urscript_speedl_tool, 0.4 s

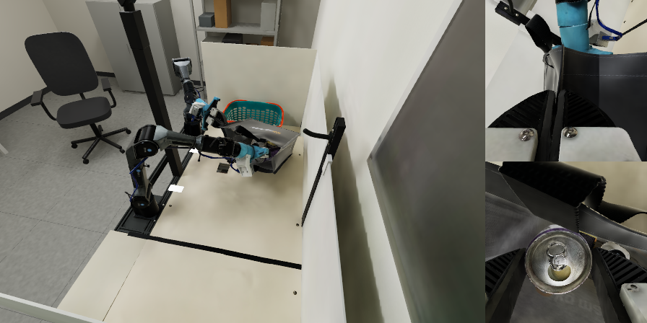R 80 670 722, 57 64 51, -82 44 36, 57. L -86 572 826, 67 9 -73, -43 86 -29, 1. Camera 839, 0 70 72, 100 0 0

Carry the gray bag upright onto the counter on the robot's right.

speedl(in_tool([0.002, 0.000, 0.012, -0.01, 0.00, 0.07]), a=5) # right
rq_move(117) # right
speedl(in_tool([-0.004, 0.002, 0.001, -0.01, -0.01, -0.02]), a=5) # left
rq_move(255) # left
